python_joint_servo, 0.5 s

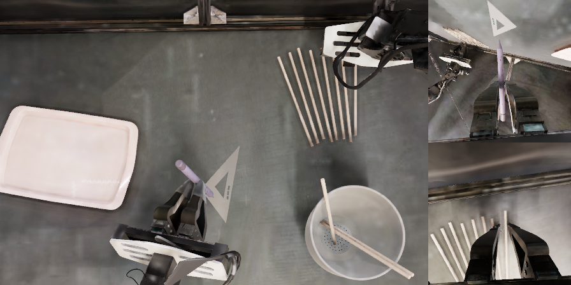R joints -51 15 29 -27 32 66, 354 -257 16, 36 -3 -93, -10 -100 0, 10. L joints -12 26 19 77 69 29, 110 13 111, 87 -30 -40, 18 94 -30, 9. Camera -7 -13 703, 29 0 -96, -1 -100 0
right.servo_j([-0.898, 0.269, 0.500, -0.472, 0.554, 1.154])
right.gripper.move(0.010)
left.servo_j([-0.205, 0.452, 0.339, 1.349, 1.213, 0.503])
left.gripper.move(0.009)

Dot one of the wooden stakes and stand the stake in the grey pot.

right.servo_j([-0.899, 0.278, 0.511, -0.479, 0.545, 1.160])
right.gripper.move(0.008)
left.gripper.move(0.000)
